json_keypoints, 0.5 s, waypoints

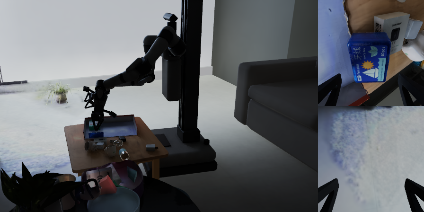R 600 -281 37, 76 -14 -64, 0 -98 22, 89. L 547 240 65, 22 51 -83, 7 84 53, 76. Base. Camera 573 1972 820, -21 -91 -34, -97 23 0
{"right": {"points": [508.7, -264.1, 113.3, 599.5, -227.8, 24.9, 599.6, -334.3, 48.5]}, "left": {"points": [520.7, 179.3, 165.2, 550.3, 280.8, 90.8, 543.6, 199.7, 39.6]}, "base": [0.0, 0.0, 0.000]}

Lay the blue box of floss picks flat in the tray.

{"right": {"points": [508.1, -264.7, 113.4, 599.1, -228.3, 25.3, 599.1, -334.8, 48.8]}, "left": {"points": [532.0, 184.9, 158.8, 561.1, 286.9, 84.9, 554.3, 206.5, 33.4]}}
